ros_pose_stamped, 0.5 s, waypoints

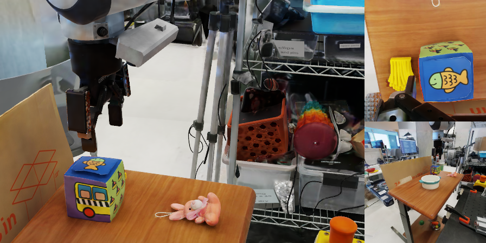R 627 -208 137, -1 0 -100, 1 100 0, 88. Camera 294 422 502, 28 -86 -43, -95 -31 0
pose: {position: {x: 0.6272, y: -0.2081, z: 0.1367}, orientation: {x: -0.004, y: -1.000, z: 0.002, w: 0.007}}
gripper: {position: 0.0878}

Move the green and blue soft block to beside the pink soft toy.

pose: {position: {x: 0.6392, y: -0.2151, z: 0.1366}, orientation: {x: 0.003, y: -1.000, z: 0.002, w: 0.001}}
